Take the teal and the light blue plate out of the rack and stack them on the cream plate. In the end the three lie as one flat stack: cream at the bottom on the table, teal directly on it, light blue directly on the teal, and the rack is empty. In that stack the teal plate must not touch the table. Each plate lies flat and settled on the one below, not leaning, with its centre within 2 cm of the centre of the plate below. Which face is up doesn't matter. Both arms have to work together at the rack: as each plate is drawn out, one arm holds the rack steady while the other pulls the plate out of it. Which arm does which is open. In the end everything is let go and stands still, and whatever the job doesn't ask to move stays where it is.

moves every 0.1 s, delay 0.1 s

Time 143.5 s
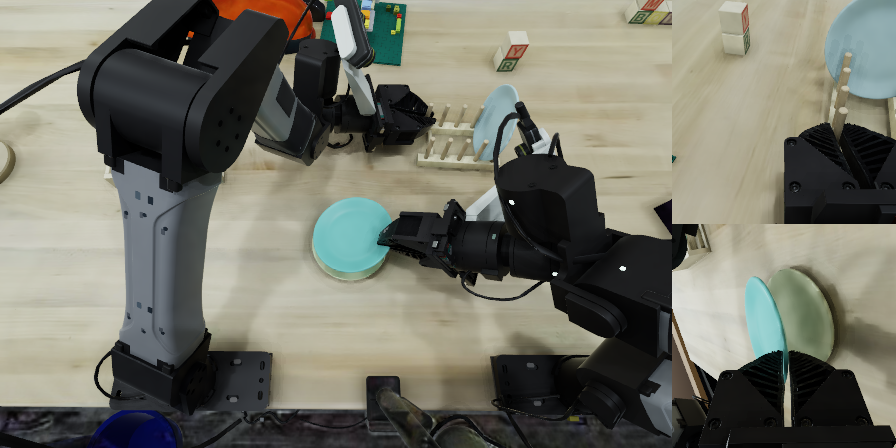C569 R515617287427562529559578481004 L539621343596522517518497402007

hold
hold
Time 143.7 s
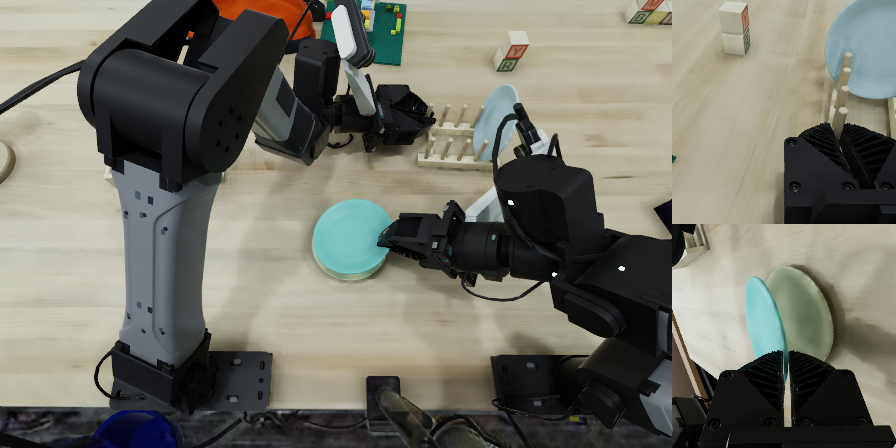C569 R515617287427562529559578480004 L539621343596522517518497402007

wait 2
R498504503
R497508504
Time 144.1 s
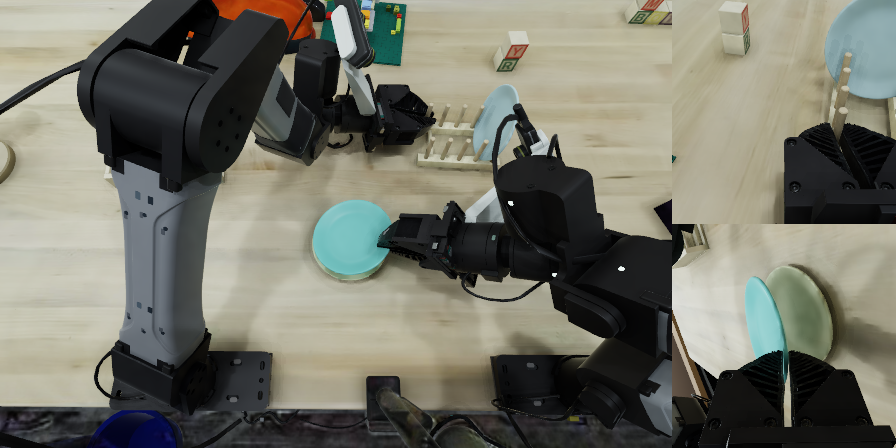C569 R515617287427562529559579481004 L539621343596522517518497402007

R497511503
R499510500
